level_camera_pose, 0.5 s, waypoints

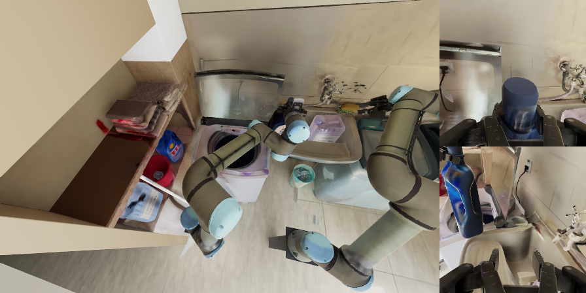R 706 672 617, -72 55 41, 50 0 87, 49. L 313 616 615, 23 42 88, 97 1 -25, 46. Camera 1073, -9 84 53, 99 10 0
R676668404428555541550500587049 L578654404523542588597501475046

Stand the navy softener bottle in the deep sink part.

R677668404428555541550500587050 L620656431548542577585501447006
